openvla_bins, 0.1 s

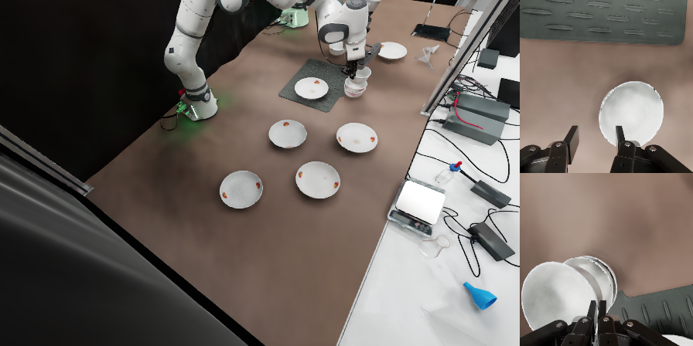R 446 -469 1124, 31 36 88, -73 69 -2, 5. L 531 -783 1365, -14 42 90, -83 -54 12, 43. Camera 860, -8 -55 -83

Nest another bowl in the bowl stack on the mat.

128 128 128 128 128 128 0 128 128 128 128 128 128 126
